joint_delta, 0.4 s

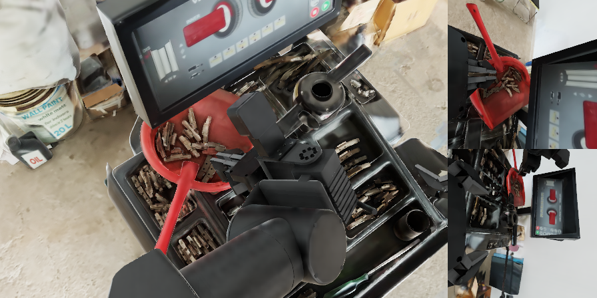R joints 45 -8 -7 -148 -9 26 7, 356 -231 153, 95 15 -26, 16 -99 1, 107. L joints -96 22 -123 -109 133 -24 78, 520 59 146, 69 21 -69, 21 -97 -9, 8. Camera 292 234 809, 34 -26 -90, -58 -81 1

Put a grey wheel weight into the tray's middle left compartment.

L418605397341370616398492
